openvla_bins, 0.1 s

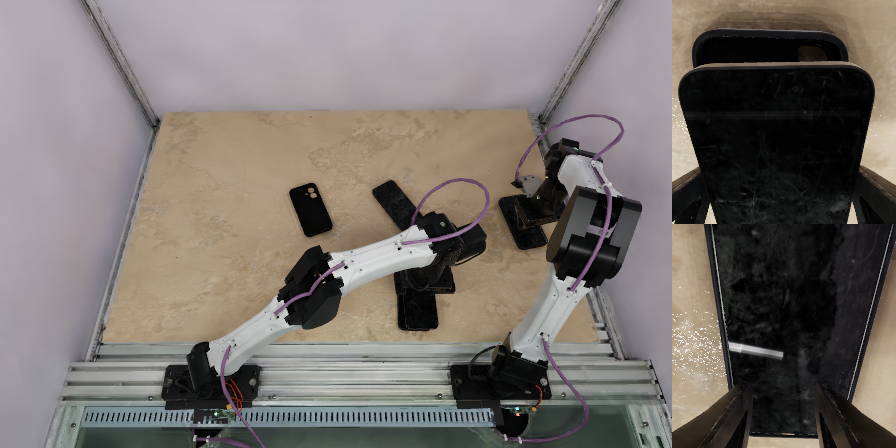R 475 1 1049, 1 50 87, 98 -20 10, 32. L 187 147 957, 1 51 86, 100 -1 -1, 71. Camera 950, -1 -50 -87

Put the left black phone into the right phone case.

128 124 130 129 128 128 208 128 128 128 128 128 128 89
